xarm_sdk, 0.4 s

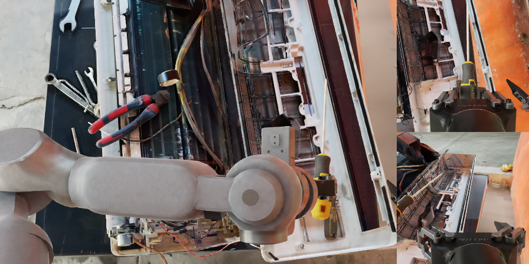R 304 -338 221, 80 22 -56, 27 -96 0, 102. L 283 -170 224, 24 -47 -85, -11 -88 45, 33. Camera 92 46 1063, 33 0 -94, -1 -100 0
right.set_servo_cartesian([304.3, -338.4, 220.5, -179.7, -55.7, 15.2])
right.set_gripper_position(850)
left.set_servo_cartesian([282.7, -170.4, 224.5, 151.9, -15.3, 0.8])
left.set_gripper_position(277)

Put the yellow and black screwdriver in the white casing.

left.set_servo_cartesian([278.5, -191.5, 108.5, 150.2, -14.4, 0.7])
left.set_gripper_position(148)
